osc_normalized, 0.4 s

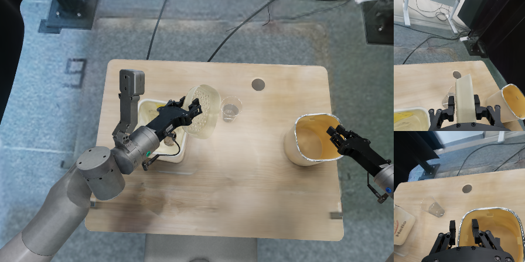R 452 -324 239, 78 42 -46, 25 -89 -39, 25. L 498 45 296, 72 -55 -43, -33 -81 48, 29. Camera 262 19 890, 27 1 -96, 2 -100 0

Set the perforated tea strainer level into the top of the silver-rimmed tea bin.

[0.039, 0.024, -0.015, 0.158, -0.009, -0.005, 0.32, 0.018, -0.290, -0.061, -0.258, 0.025, 0.044, 0.39]
